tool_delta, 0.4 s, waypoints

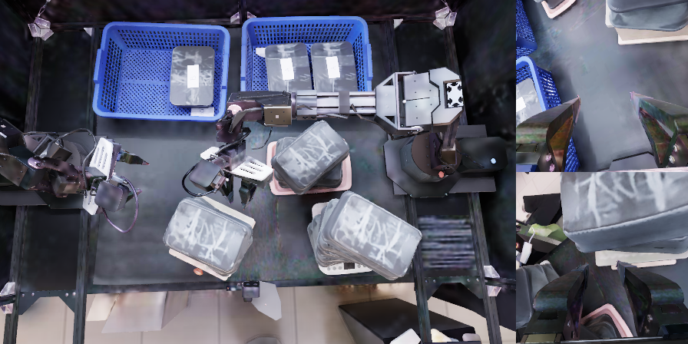R -39 756 87, -4 71 -70, -83 37 42, 30. L -256 778 146, 60 80 10, -33 36 -87, 59. Camera 952, 1 98 20, 100 -1 0

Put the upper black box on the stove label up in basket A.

R500500500500500500499 L561574482531514549501
